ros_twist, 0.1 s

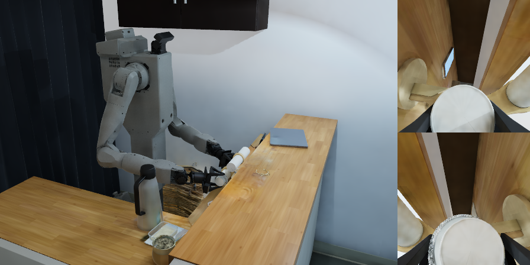R 579 -301 120, 89 44 -15, -18 2 -98, 67. L 592 -111 116, 76 -64 -13, 16 -1 99, 50. Base. Head 0 40. Camera 1034 -1834 960, -33 88 -34, 94 35 0

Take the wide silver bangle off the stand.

right_twist: {linear: {x: -0.012, y: -0.097, z: -0.001}, angular: {x: 0.02, y: -0.01, z: 0.02}}
right_gripper: {position: 0.062}
left_twist: {linear: {x: 0.000, y: 0.000, z: 0.000}, angular: {x: 0.00, y: 0.00, z: 0.00}}
left_gripper: {position: 0.045}
cmd_vel: {linear: {x: 0.000, y: 0.000}, angular: {z: 0.00}}
head: {pan: 0.00, tilt: 0.00}
